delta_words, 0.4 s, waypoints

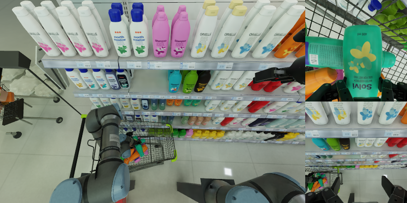R 386 344 288, 4 88 47, 100 -2 -4, 88. L -177 1363 296, 35 94 -1, 84 -31 45, 59. Camera 755, -2 85 52, 100 2 0

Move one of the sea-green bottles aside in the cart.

L right 107 up 87 near 23 tipaway 3 cw 11 tipright 2 close 40
